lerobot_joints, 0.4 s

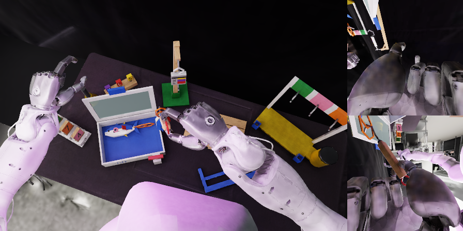R joints 74 -39 21 114 -97 4 -4, 378 108 360, 2 77 -64, -75 -42 -52, 17, tips -48 -81 193, -45 -107 194, -27 -77 97, -7 -80 91, 11 -88 81. L joints -11 -63 101 97 -98 -38 12, 484 431 311, 87 -35 -34, 48 49 73, 48, tips -53 66 196, -52 124 196, -27 77 97, -6 80 92, 12 87 83. Camera 179 28 1032, 32 10 -94, 28 -96 0
{"right_j1.pos": 74.1, "right_j2.pos": -39.4, "right_j3.pos": 21.3, "right_j4.pos": 114.3, "right_j5.pos": -97.4, "right_j6.pos": 3.8, "right_j7.pos": -4.3, "right_grip.pos": 19, "right_thumb_x.pos": -47.6, "right_thumb_y.pos": -80.5, "right_thumb_z.pos": 193.5, "right_index_x.pos": -45.4, "right_index_y.pos": -106.7, "right_index_z.pos": 194.1, "right_middle_x.pos": -27.1, "right_middle_y.pos": -77.3, "right_middle_z.pos": 96.5, "right_ring_x.pos": -6.6, "right_ring_y.pos": -80.0, "right_ring_z.pos": 91.1, "right_little_x.pos": 11.0, "right_little_y.pos": -88.0, "right_little_z.pos": 80.9, "left_j1.pos": -11.4, "left_j2.pos": -62.9, "left_j3.pos": 100.6, "left_j4.pos": 96.7, "left_j5.pos": -97.5, "left_j6.pos": -37.9, "left_j7.pos": 12.1, "left_grip.pos": 50, "left_thumb_x.pos": -53.2, "left_thumb_y.pos": 66.4, "left_thumb_z.pos": 195.8, "left_index_x.pos": -51.7, "left_index_y.pos": 123.6, "left_index_z.pos": 196.2, "left_middle_x.pos": -27.3, "left_middle_y.pos": 77.1, "left_middle_z.pos": 97.1, "left_ring_x.pos": -6.4, "left_ring_y.pos": 80.2, "left_ring_z.pos": 92.2, "left_little_x.pos": 12.0, "left_little_y.pos": 87.3, "left_little_z.pos": 83.1}

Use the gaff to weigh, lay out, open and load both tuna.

{"right_j1.pos": 74.4, "right_j2.pos": -40.2, "right_j3.pos": 22.1, "right_j4.pos": 112.8, "right_j5.pos": -96.7, "right_j6.pos": 4.0, "right_j7.pos": -4.5, "right_grip.pos": 0, "right_thumb_x.pos": -47.6, "right_thumb_y.pos": -80.4, "right_thumb_z.pos": 193.5, "right_index_x.pos": -45.4, "right_index_y.pos": -106.7, "right_index_z.pos": 194.1, "right_middle_x.pos": -27.1, "right_middle_y.pos": -77.3, "right_middle_z.pos": 96.5, "right_ring_x.pos": -6.6, "right_ring_y.pos": -80.0, "right_ring_z.pos": 91.1, "right_little_x.pos": 11.0, "right_little_y.pos": -88.0, "right_little_z.pos": 80.9, "left_j1.pos": -11.4, "left_j2.pos": -62.9, "left_j3.pos": 100.6, "left_j4.pos": 96.7, "left_j5.pos": -97.5, "left_j6.pos": -37.9, "left_j7.pos": 12.1, "left_grip.pos": 52, "left_thumb_x.pos": -53.2, "left_thumb_y.pos": 66.4, "left_thumb_z.pos": 195.8, "left_index_x.pos": -51.4, "left_index_y.pos": 122.9, "left_index_z.pos": 196.0, "left_middle_x.pos": -27.3, "left_middle_y.pos": 77.1, "left_middle_z.pos": 97.1, "left_ring_x.pos": -6.4, "left_ring_y.pos": 80.2, "left_ring_z.pos": 92.2, "left_little_x.pos": 12.0, "left_little_y.pos": 87.3, "left_little_z.pos": 83.1}
